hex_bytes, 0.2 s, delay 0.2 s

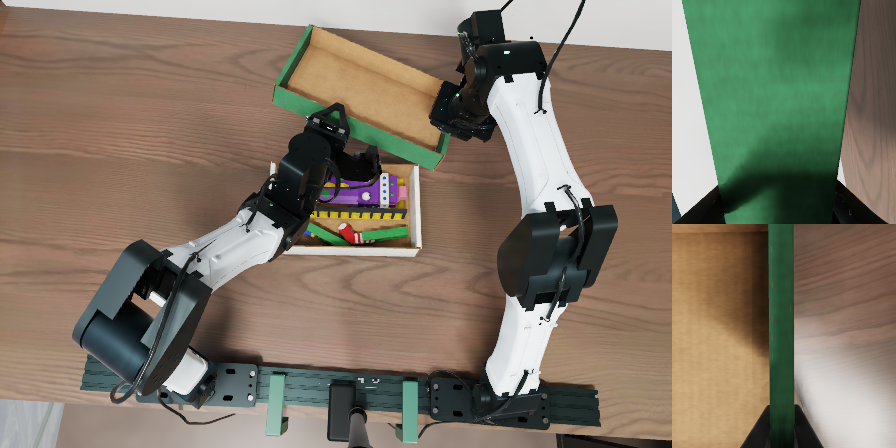R 203 768 427, -10 98 18, 92 16 -35, 8. L 6 731 425, 30 29 91, -23 95 -23, 42. Camera 925, 1 95 31, 100 -1 0

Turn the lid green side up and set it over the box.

7FA7F08018097FD801A6A7FD8068038008008009BF
